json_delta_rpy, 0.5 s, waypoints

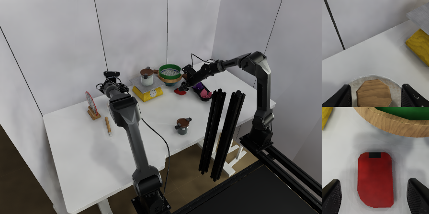R 468 -195 56, 60 23 -77, 35 -94 -1, 60. L 573 177 108, 66 -40 -64, -52 -85 0, 44. Camera -393 497 848, 64 -40 -66, -53 -85 0

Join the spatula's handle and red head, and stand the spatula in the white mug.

{"right": {"position": {"x": 0.0, "y": -0.1, "z": -0.1}, "grip": 0.61}, "left": {"position": {"x": -39.8, "y": 23.6, "z": 36.1}, "rotation": {"roll": 1.8, "pitch": 2.7, "yaw": 1.5}}}
